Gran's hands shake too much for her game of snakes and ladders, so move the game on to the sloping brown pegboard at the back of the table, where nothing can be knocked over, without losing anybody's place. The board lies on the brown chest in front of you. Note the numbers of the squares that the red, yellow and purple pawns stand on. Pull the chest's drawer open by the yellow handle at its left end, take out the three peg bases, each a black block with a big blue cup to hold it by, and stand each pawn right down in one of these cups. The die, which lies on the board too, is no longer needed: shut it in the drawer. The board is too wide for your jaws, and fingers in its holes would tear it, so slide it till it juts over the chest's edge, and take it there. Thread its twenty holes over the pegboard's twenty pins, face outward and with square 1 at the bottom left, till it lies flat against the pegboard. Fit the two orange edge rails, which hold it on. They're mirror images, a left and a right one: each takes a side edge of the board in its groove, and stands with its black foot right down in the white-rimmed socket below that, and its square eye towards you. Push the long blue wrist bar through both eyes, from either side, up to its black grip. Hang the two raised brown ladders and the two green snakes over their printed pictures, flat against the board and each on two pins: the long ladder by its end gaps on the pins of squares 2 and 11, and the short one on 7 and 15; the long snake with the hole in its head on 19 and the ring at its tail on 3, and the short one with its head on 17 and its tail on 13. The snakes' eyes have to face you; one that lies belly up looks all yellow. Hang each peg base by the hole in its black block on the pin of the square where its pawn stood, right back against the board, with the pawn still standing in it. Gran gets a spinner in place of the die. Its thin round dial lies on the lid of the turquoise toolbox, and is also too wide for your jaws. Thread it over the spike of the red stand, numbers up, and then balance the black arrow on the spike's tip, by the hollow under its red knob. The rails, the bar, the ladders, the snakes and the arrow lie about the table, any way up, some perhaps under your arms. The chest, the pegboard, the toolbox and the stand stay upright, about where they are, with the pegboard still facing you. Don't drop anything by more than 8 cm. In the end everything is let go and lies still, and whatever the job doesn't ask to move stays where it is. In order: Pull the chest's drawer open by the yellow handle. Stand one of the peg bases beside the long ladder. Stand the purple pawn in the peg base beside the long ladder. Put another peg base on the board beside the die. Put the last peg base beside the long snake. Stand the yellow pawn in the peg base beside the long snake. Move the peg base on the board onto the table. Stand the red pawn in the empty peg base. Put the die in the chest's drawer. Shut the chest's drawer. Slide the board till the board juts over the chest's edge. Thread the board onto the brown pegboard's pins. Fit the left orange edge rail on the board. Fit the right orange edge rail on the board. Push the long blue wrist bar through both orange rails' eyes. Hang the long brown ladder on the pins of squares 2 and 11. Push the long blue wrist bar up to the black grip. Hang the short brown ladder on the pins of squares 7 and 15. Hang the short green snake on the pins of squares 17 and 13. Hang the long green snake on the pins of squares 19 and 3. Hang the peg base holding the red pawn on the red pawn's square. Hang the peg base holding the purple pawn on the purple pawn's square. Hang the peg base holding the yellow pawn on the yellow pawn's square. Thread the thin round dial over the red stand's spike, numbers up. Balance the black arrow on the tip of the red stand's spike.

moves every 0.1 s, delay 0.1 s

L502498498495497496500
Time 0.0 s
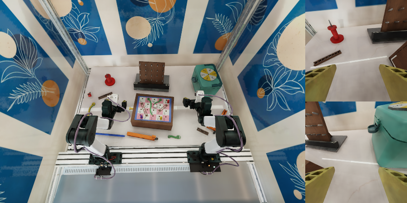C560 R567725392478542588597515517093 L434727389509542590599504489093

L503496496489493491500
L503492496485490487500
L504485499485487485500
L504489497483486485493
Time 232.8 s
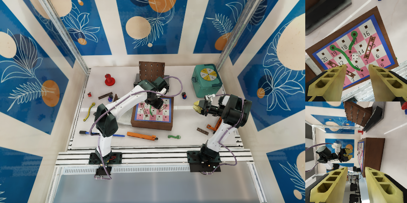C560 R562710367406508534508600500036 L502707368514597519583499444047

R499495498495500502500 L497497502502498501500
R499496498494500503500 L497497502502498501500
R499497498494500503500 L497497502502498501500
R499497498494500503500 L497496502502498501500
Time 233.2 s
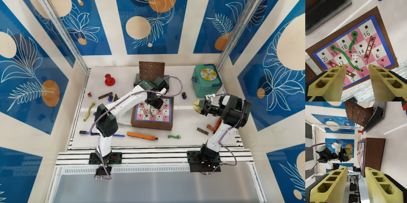C560 R562709366406508534508600501036 L502707368514597519583499444047

R499497498494500503500 L497497502502498501500
R499497498494500503500 L497497502502498501500
R499497498494500503500 L497497502502498501500
R499497498494500503500 L497497502502498501500
R499497498494500503500 L497497502502498501500
R499497498494500503500 L498497501
R499497498494500503500 L499497501
R499497498493500503500 L499497500
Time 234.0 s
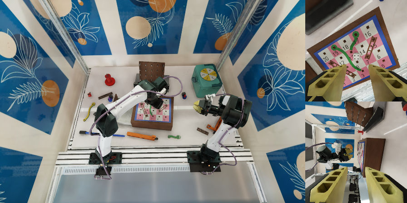C560 R562709367406508534509600501036 L502707369513597520584500445047

R499497498493500503500 L500497500
R499497498493500503500 L500497500
R499497498493500503500 L500497499
R499497498493500503500 L500497499
R498497497493500503500 L500497499
R498498497493500503500 L500497500
R499498497494500503500 L500497500
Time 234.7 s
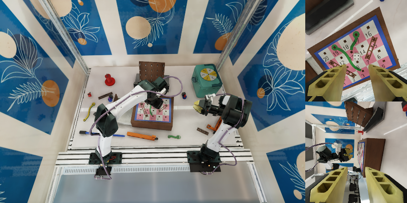C560 R562709367406508534509600501036 L502707369513597521584501446047

R499498497494500503500 L500497500
R498497497494500503500 L504502504502500498500
R498497497494500503500 L508508509504500496500
R498498497494500503500 L508514509503500497500
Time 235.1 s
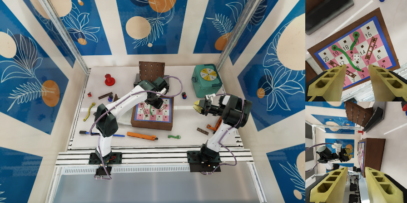C560 R562709367406508534508600500036 L502707369513597521584501446047

R498498497494500503500 L507517509503500497500
R498497497494500503500 L507516508502500498500
R498498497494500503500 L505518507
R498498497494500503500 L505514507
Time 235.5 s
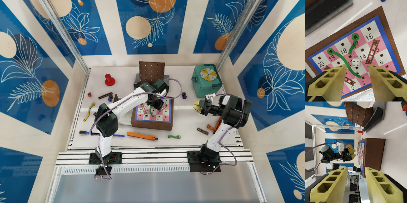C560 R562709367406508534508600500036 L503712371515596523584500446047

R498498497494500503500 L502515505
R498497497494500503500 L500515503499500501500
R498498497494500503500 L498516501
R498497497494500503500 L498515501498500502500
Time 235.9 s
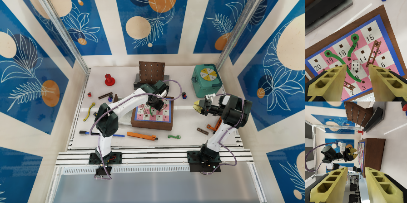C560 R562709367406508534508600500036 L504715371515596524584500446047

R498498497494500503500 L497516501498500503500
R498498497494500503500 L498515501498500503500
R498497497494500503500 L498513501498500502500
R498498497494500503500 L498512501
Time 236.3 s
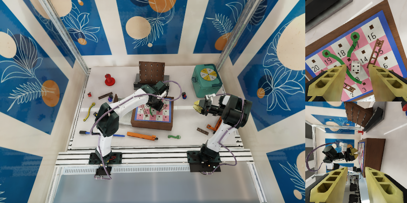C560 R562709367406508534508600500036 L503717371514596523584500446047

R498498497494500503500 L499510501
R498498497494500503500 L499509502
R498498497494500503500 L499508502
R498498497494500503500 L499508501
R498498497494499503500 L499508501
R498498497494499502500 L499508501
R498497497495499502500 L499508501
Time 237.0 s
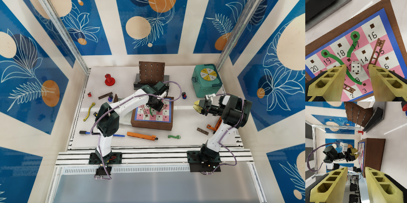C560 R562709367406508534508600500036 L503718371514596523584501446047

R498496497495500502500 L499508501
R498496497495499502500 L499508501
R498497497496499502500 L499505501
R498496497496499502500 L499502501
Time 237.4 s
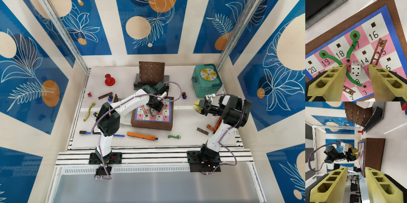C560 R562709367406508534508600499036 L503719371513597522584501446047

R498496497496499502500 L500500500
R498496497496499502500
R498496497495499502500 L500500500500500500460
R498496497495499502500 L500500500500500500460
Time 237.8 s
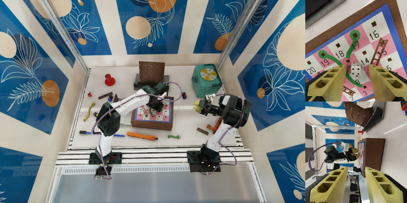C560 R562709367406508534508600500036 L503720371513597521584501446047

R498496497495499502500 L500500500500500500473
R498496497495499502500 L500500500500500500481
R498496497495499502500 L500500501500500500481
R498496497495499502500 L499500501500500500481
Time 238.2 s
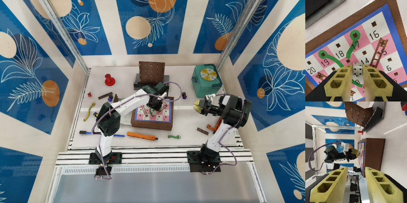C560 R562709367406508534508600500036 L503720371513597521584501446019

R499496497495500502500
R499496497495500502500
R499497497495500502500
R498497497495500502500
R498497497495499502500
R499497497495500502500
R499496497496500502500
R499497497496500502500
R498496497496499502500
R498496497496499502500
R498496497495500502500
R499497497494500502500
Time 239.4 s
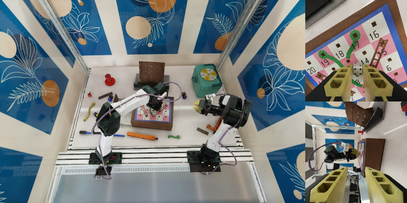C560 R562709367406508534508600500036 L503720371513597521584501446019

R499497496494500502500
R499497497496500502500
R498497496496499502500
R498497496496499502500 L501489500
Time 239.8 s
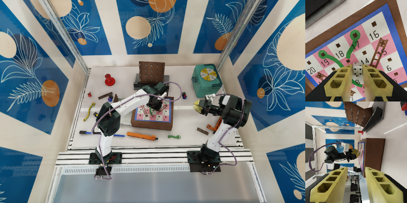C560 R562709367406508534508600499036 L503720371513597521584501446019

R498497496495499502500 L501478500
R498496496495500502500 L490463501500499500490
R498496496494500502500 L480451503500498500490
R498496496495500502500 L464458502499497501490
